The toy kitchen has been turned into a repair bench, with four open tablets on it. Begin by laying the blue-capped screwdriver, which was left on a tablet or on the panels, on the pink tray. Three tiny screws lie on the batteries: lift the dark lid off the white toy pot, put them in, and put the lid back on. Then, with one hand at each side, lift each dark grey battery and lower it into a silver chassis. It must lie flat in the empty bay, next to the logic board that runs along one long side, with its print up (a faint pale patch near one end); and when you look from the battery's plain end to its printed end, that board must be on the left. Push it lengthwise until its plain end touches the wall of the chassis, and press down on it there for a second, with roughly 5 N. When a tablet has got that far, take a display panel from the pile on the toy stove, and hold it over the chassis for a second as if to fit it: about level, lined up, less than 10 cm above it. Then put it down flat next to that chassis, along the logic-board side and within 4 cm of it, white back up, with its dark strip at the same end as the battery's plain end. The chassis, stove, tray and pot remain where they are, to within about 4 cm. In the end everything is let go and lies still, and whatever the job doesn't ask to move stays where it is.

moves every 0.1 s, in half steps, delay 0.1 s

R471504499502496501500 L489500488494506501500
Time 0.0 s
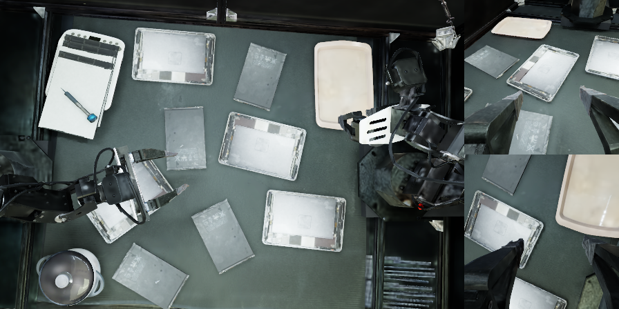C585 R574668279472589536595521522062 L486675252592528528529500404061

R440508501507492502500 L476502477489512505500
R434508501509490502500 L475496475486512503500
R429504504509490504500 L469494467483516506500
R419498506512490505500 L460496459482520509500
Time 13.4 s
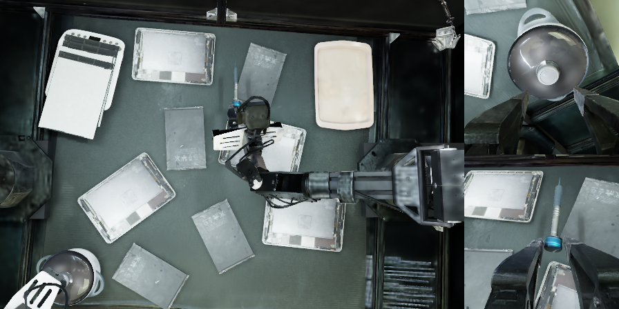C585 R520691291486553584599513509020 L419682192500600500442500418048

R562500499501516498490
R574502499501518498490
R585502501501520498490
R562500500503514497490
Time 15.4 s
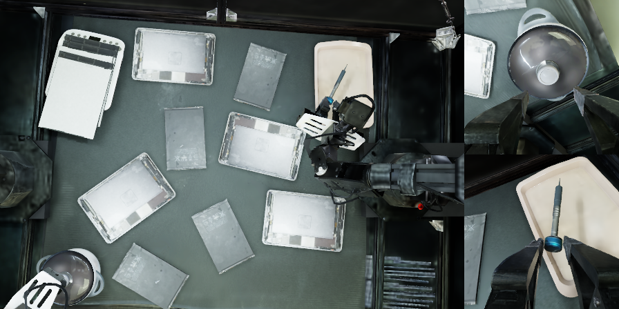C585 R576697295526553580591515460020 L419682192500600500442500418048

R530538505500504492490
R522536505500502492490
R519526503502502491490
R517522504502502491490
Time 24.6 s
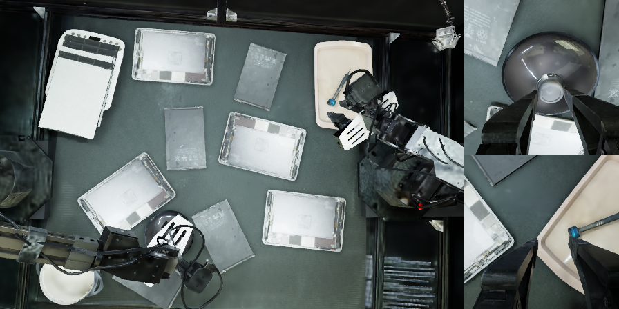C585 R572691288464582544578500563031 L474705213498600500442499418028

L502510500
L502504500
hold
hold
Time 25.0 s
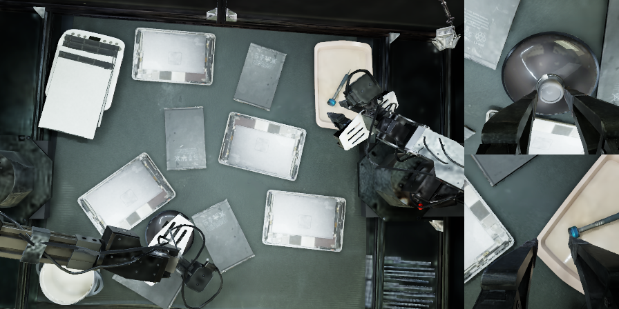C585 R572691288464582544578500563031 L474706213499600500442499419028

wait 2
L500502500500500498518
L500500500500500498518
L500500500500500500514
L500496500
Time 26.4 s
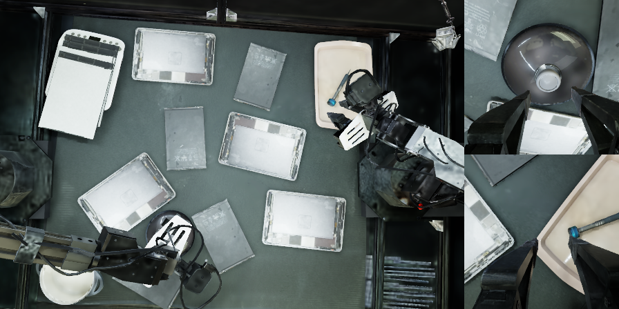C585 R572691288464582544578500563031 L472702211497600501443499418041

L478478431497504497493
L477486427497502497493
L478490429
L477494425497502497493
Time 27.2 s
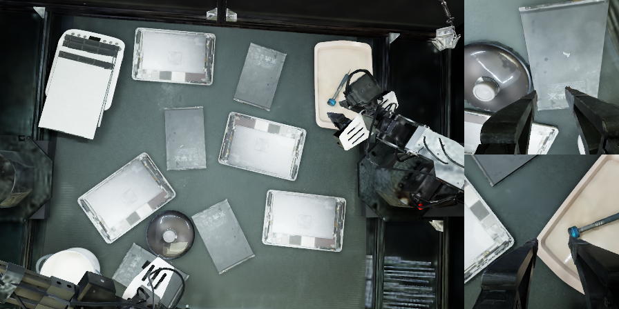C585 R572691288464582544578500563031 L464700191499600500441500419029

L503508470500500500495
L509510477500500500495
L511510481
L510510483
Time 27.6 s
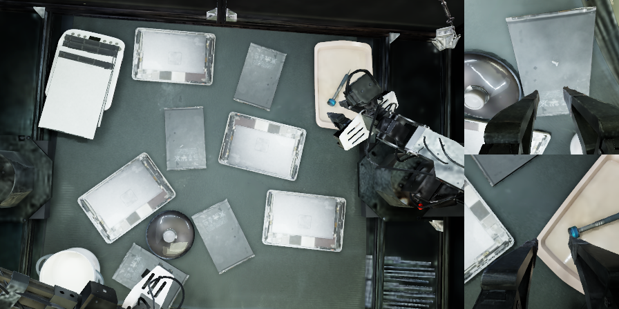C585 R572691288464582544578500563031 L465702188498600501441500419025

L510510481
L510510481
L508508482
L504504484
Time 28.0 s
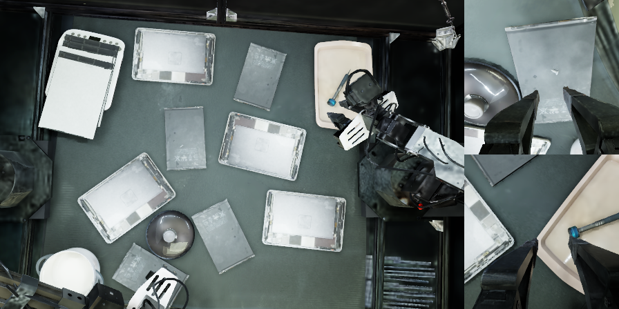C585 R572691288464582544578500563031 L466704187498600501441500419025

L503500487
L501498489
L501498489
L500498492
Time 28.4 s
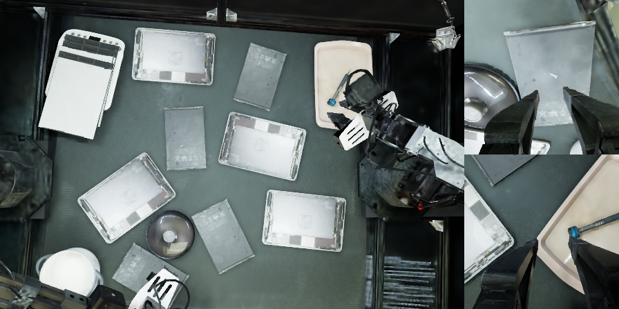C585 R572691288464582544578500563031 L467704186498600501441500419025

L501500496
hold
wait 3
L500504500500490500500
L500508500500482498500
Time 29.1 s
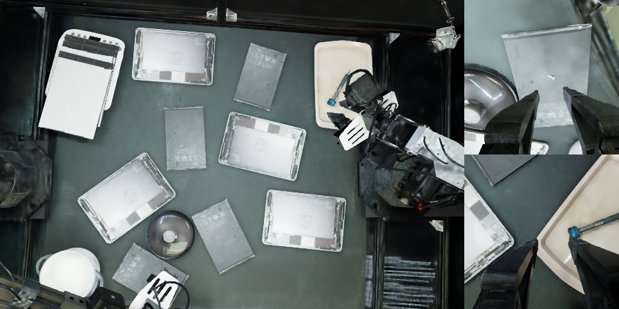C585 R572691288464582544578500563031 L467704185499600500443500418025

L500514498500470500500
L496518499500464500500
L494522501500464502500
L495524503500470502500
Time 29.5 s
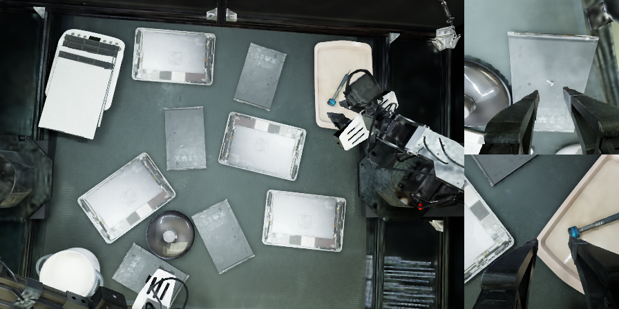C585 R572691288464582544578500563031 L468706184500600499461499408025

L491522506500480502500
L492522508500490502500
L492522508
L492524508503496503500
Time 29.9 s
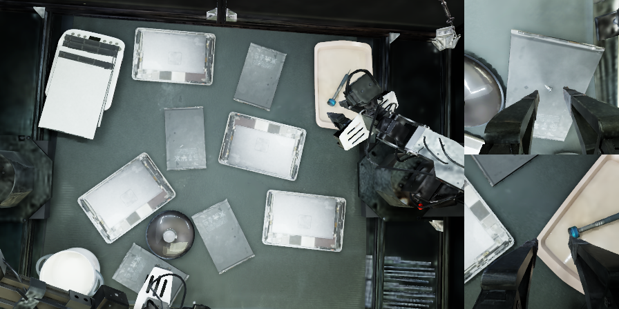C585 R572691288464582544578500563031 L468709184501600499469499405025

L492524508
L492520508
L494512508
L494508508
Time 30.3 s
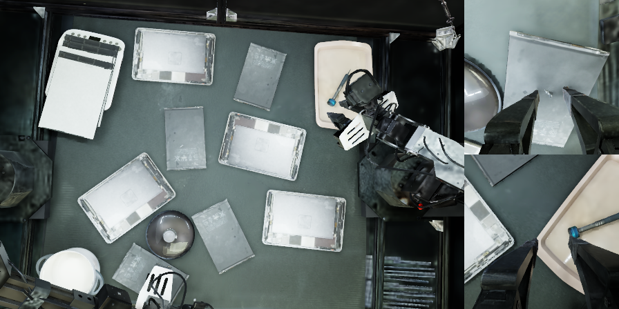C585 R572691288464582544578500563031 L467711184500600499471499404025

L492508508
L492508508
L493506506
L497504503
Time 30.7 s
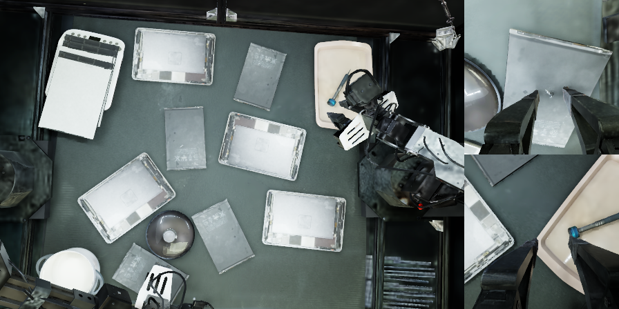C585 R572691288464582544578500563031 L467711184500600499471499404025

L497502503
L497502503
L497502503
L497502503
L497502503
hold
L497502503
hold
L497502503
L497502503500500502476
L499502502500500500476
L498502500500500500488
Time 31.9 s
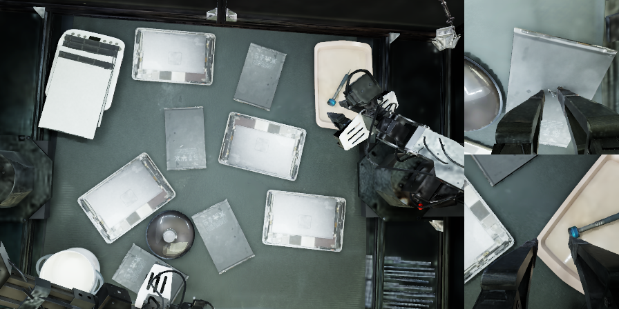C585 R572691288464582544578500563031 L467711185500600500471500404008

L498502499500500500493
L498502499500500500493
L500502500500500500493
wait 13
L498476499
L498450499
L474422503500510500493
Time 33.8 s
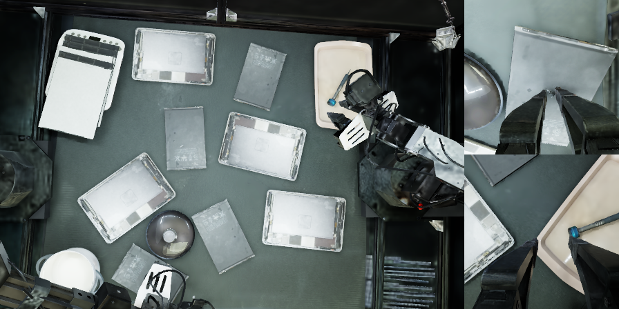C585 R572691288464582544578500563031 L465709186497600502471501404008

L455400503497518495493
L439412503495526495493
L431434505497528495493
L432450507497526497493
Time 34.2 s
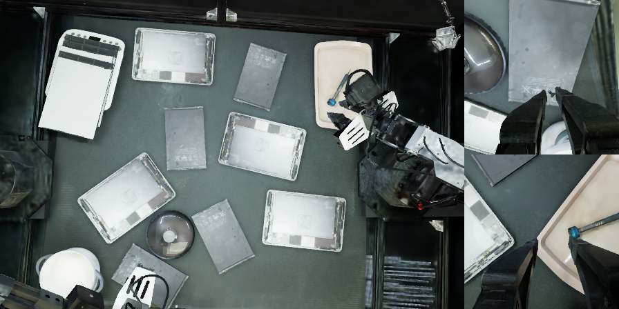C585 R572691288464582544578500563031 L455698188498600501460500408008

L430456508497526497493
L428458508497524497493
L430460508497522497493
L428468510497516497493
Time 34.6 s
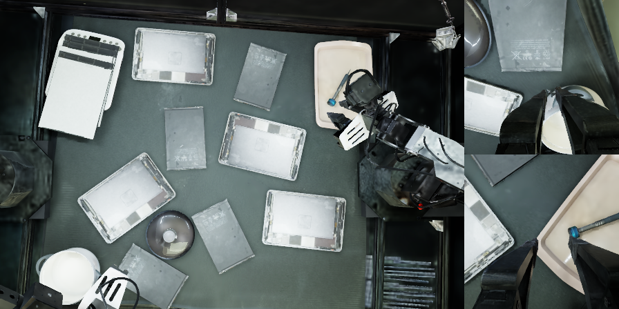C585 R572691288464582544578500563031 L442692190498600501448500415008

L426474511497512497493
L428478510498510499493
L426488509498506499493
L424498509
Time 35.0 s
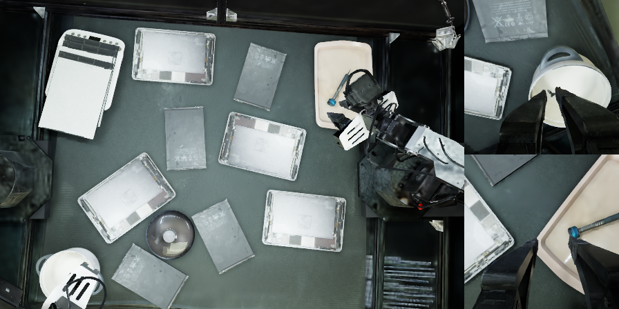C585 R572691288464582544578500563031 L428690193498600501443500418008

L430502508
L453528504
L477546500
L491552496
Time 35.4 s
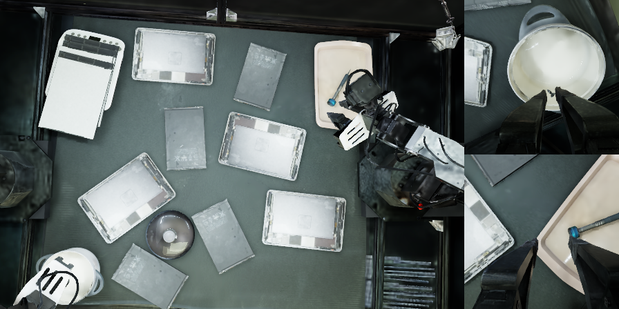C585 R572691288464582544578500563031 L418694195499600500442499418008

L495550497
L497532497
L499526496
L500526494
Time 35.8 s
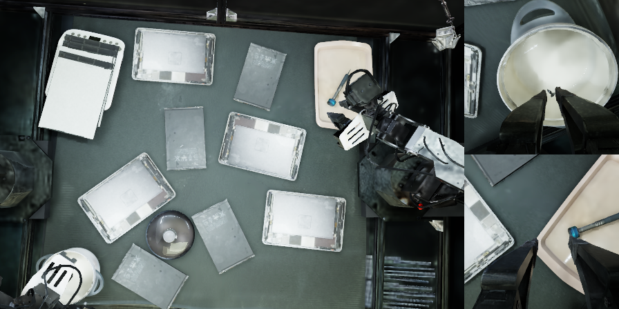C585 R572691288464582544578500563031 L417700195499600500442499418008

L502524493
L501522496
L501518496
L501518496
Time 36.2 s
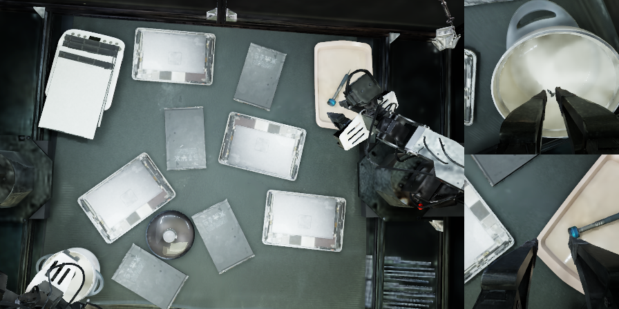C585 R572691288464582544578500563031 L417704195499600500442499418008

L503518495
L501518496
L501512496
L501504496
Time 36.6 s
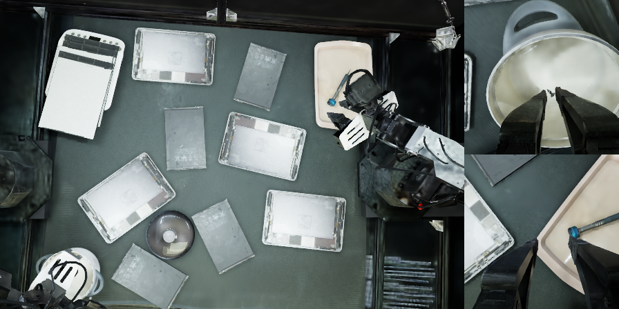C585 R572691288464582544578500563031 L417707195499600500442499418008

L501502496
L501502496
L503502495
L503502495
L501500496
L502498493
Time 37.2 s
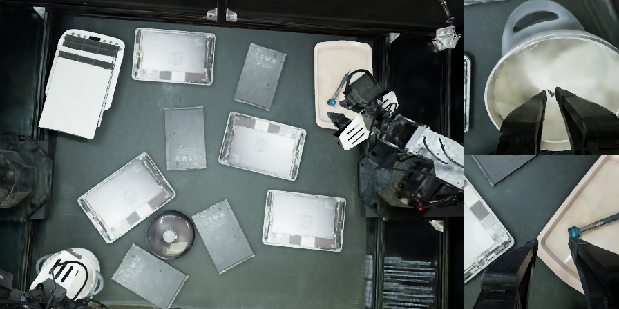C585 R572691288464582544578500563031 L417707195499600500442499418008

L503498495
L503498497
L503498497
L503498497
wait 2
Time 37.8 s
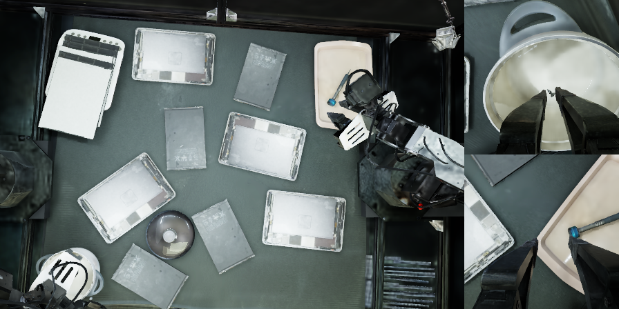C585 R572691288464582544578500563031 L417707195499600500442499418008

hold
L500500500500500500514
L500500500500500500511
L500500500500500500508
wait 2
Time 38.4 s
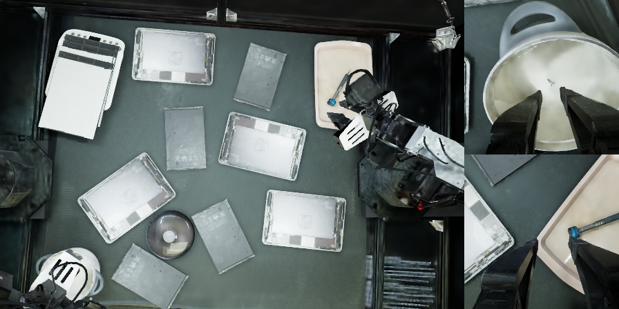C585 R572691288464582544578500563031 L417707195499600500442499418018

hold
L502470500
L500442500
L507408504
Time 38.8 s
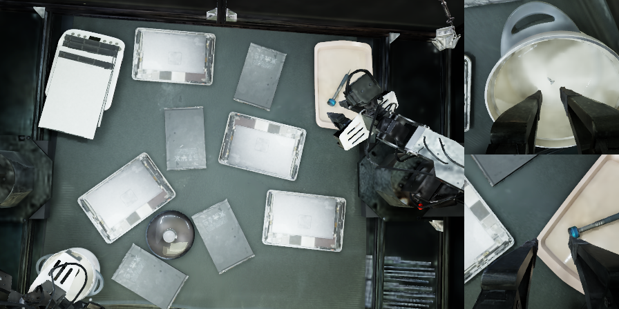C585 R572691288464582544578500563031 L417703195498600501442500419018

L514390513
L532422535
L547460554500496498500
L556488564
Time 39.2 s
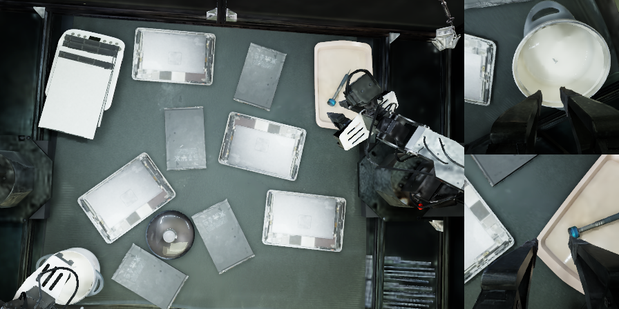C585 R572691288464582544578500563031 L422690199499600500442499419018

L556498564498490499500
L552506567500488500500
L551510569500484500500
L529510548500490502500
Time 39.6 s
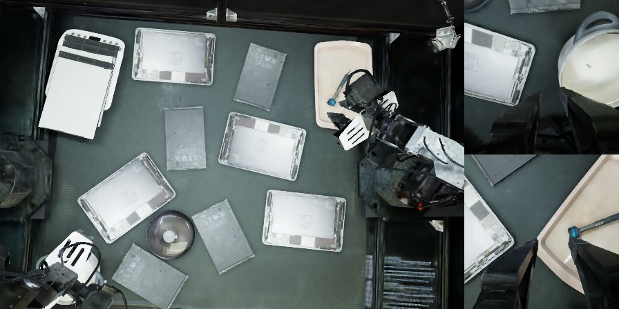C585 R572691288464582544578500563031 L432689210500600499447499415018

L527512549500486502500
L532516554500482502500
L545518569500476502500
L529512548501482504500
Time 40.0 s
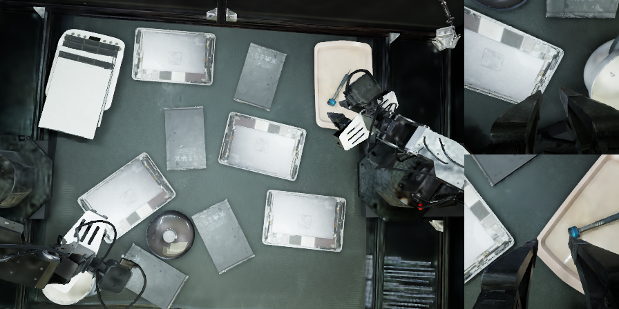C585 R572691288464582544578500563031 L439691219500600499456499410018

L530512546500482502500
L538510550500482500500
L550512566500476500500
L536506544500482500500
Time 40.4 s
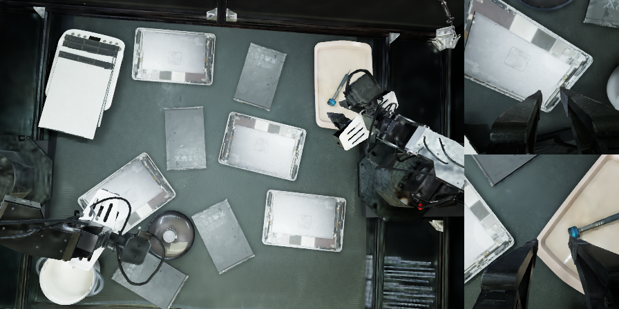C585 R572691288464582544578500563031 L445693228499600499467499405018

L536506544500482500506
L542508549500480500506
L552510565500476500500
L537506546500484498500
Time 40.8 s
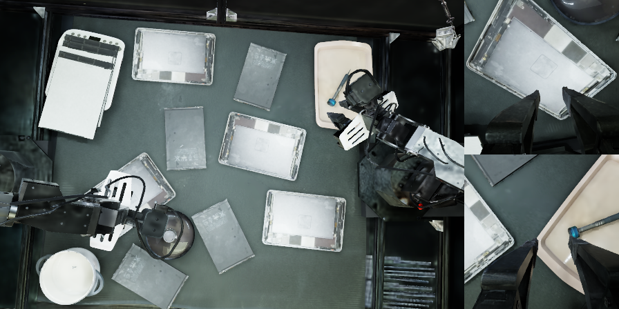C585 R572691288464582544578500563031 L452695236499600499479499402023

L536506544500484498500
L544508551500480498500
L552508565500474500500
L535504547500482500500
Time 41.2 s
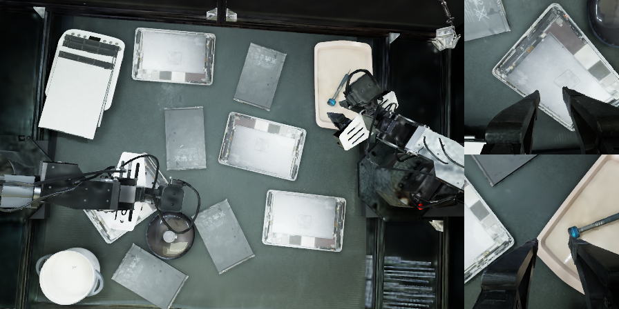C585 R572691288464582544578500563031 L460697245499600499491499400024

L534504545500484500500
L542506551500480498500
L552508565500474498500
L535504547500482498500
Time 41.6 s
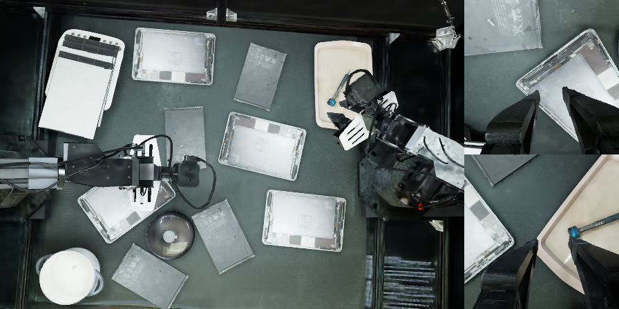C585 R572691288464582544578500563031 L467699255499600499504499400024

L534504545500482500500
L536506544500482500500
L539506548500482498500
L534504545500484498500
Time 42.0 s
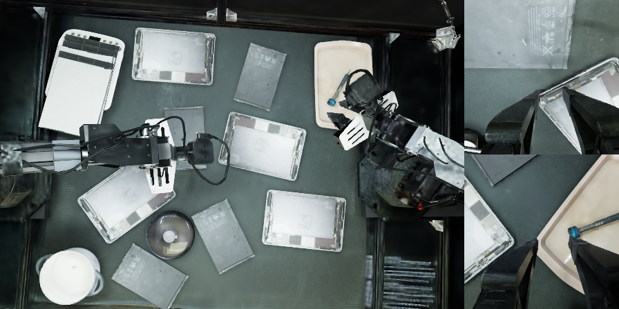C585 R572691288464582544578500563031 L473700261499600499512499401024

L524500531500488498500
L521502519500492500500
L520506513
L519508510
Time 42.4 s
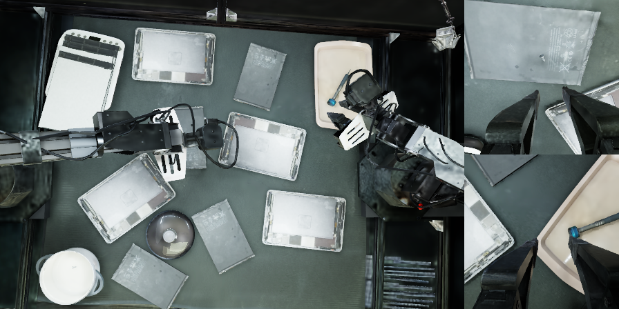C585 R572691288464582544578500563031 L477702265499600499517499401024

L517506508
L517504510
L517502510501496496500
L517502510
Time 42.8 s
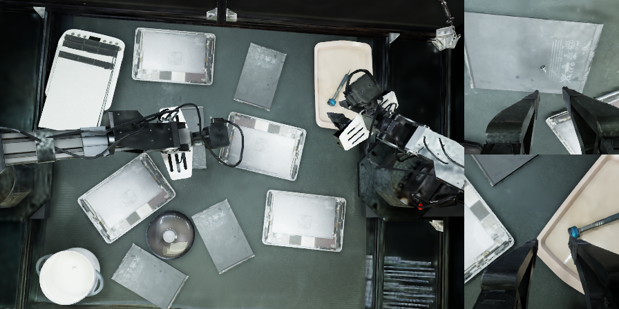C585 R572691288464582544578500563031 L480704266498600499518499402024

L515500509
L510498506
L506494507
L503494505
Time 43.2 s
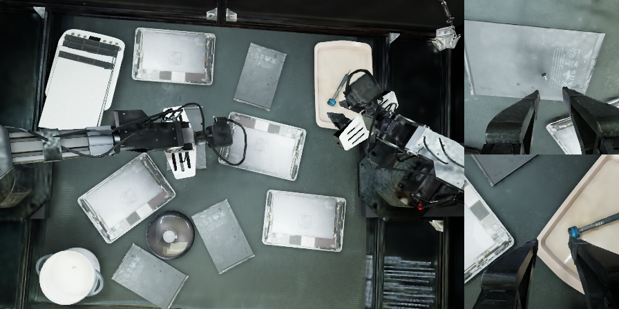C585 R572691288464582544578500563031 L481705266499600499518499402024

L503492505
L503492505
L503492505
L503494503
L500494502
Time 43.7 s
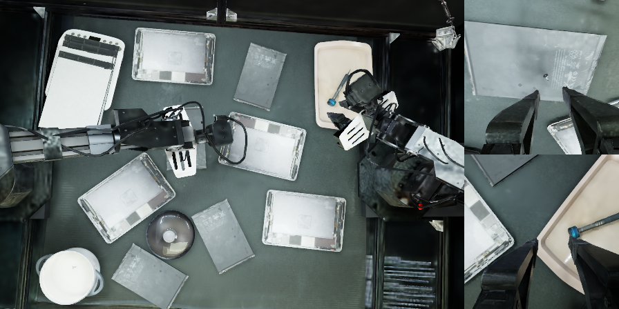C585 R572691288464582544578500563031 L481705267499600499519499402024

L502494500
L502496500
L502496500
L502496500
L502496500
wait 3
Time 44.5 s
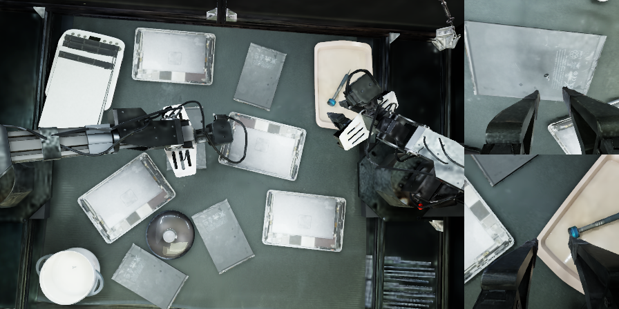C585 R572691288464582544578500563031 L481705267500600499519499402024

hold
L502510501
L503520505
L503528505
L500532506
L497528505
